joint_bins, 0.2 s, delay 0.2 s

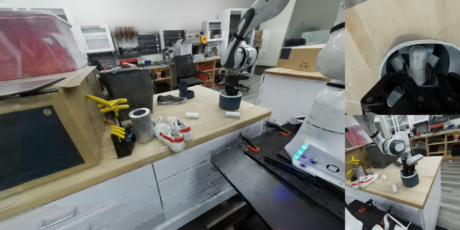R joints -6 17 -7 -136 5 152 -88, 491 -124 59, 0 0 -100, -93 36 0, 44. Camera -99 557 407, 82 -32 -47, -41 -91 -9

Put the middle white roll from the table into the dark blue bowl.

130 115 126 128 124 115 132 129
